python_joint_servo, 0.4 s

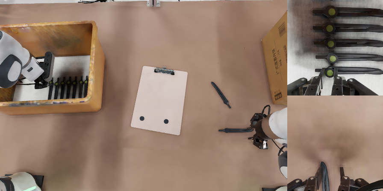R joints -34 0 50 -174 -25 175 130, 265 -423 18, 1 -2 -100, -100 -1 -1, 38. L joints -6 18 2 -141 1 158 81, 478 493 28, -1 0 -100, -100 -7 1, 20. Camera 134 -24 853, 33 7 -94, 4 -100 -6
right.servo_j([-0.597, 0.006, 0.874, -3.045, -0.428, 3.059, 2.268])
right.gripper.move(0.038)
left.servo_j([-0.111, 0.313, 0.028, -2.454, 0.018, 2.763, 1.409])
left.gripper.move(0.020)

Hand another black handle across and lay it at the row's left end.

right.servo_j([-0.486, 0.121, 0.784, -2.943, -0.507, 3.023, 2.317])
left.servo_j([-0.110, 0.312, 0.028, -2.457, 0.019, 2.765, 1.409])
left.gripper.move(0.000)
